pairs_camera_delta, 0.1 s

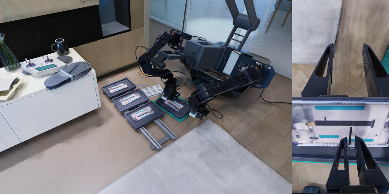R 197 20 1434, 5 71 70, -73 -45 51, 11. L 356 137 1266, 0 75 66, -69 -48 54, 33. Camera 1024, 0 -75 -66

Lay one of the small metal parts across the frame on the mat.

R: position x=+2 y=-1 z=-1 rotation rx=-0.3 ry=+0.0 rz=-0.4 grip=-11 | L: position x=+0 y=+0 z=+0 grip=+1
